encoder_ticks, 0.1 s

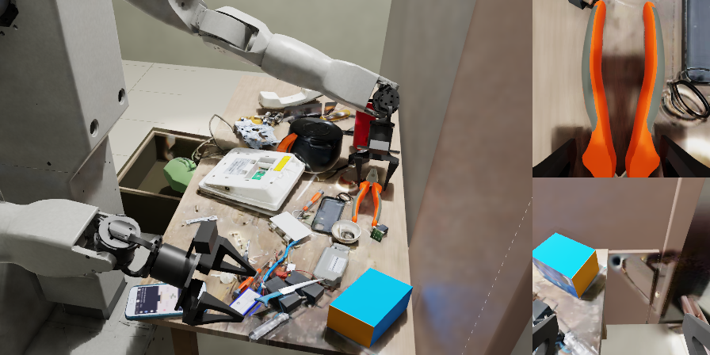R joints 31 -3 -4 127 -5 -26 1, 448 -247 164, 94 1 -34, 0 -100 -2, 89. L joints 40 34 -44 -52 -3 -7 76, 662 256 28, -4 -59 -81, -100 7 0, 60. Camera 565 -738 777, -13 78 -61, 98 18 2
2399,2017,2005,3490,1990,1756,2059,89,2503,2433,1542,1453,2010,1965,2908,60

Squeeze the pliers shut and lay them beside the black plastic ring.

2397,2017,2006,3492,1991,1752,2058,89,2503,2438,1543,1444,2011,1973,2914,61
